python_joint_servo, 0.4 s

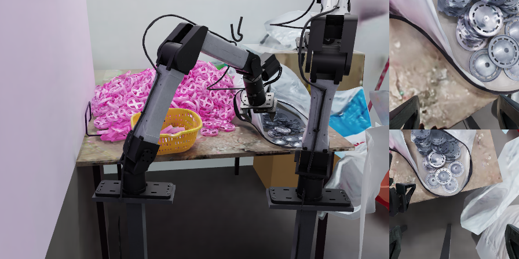R joints -14 78 99 -85 -6 -12, 274 -280 306, 44 -1 -90, -1 -100 1, 98. L joints -49 117 93 -37 -9 -34, 348 -135 97, 42 -25 -87, -27 -95 15, 71. Camera -869 18 554, 92 6 -38, 6 -100 1
right.servo_j([-0.242, 1.364, 1.728, -1.485, -0.099, -0.208])
right.gripper.move(0.098)
left.servo_j([-0.863, 2.047, 1.620, -0.646, -0.159, -0.586])
left.gripper.move(0.071)

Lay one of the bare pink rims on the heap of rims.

left.servo_j([-0.780, 1.897, 1.532, -0.794, -0.169, -0.775])
left.gripper.move(0.077)
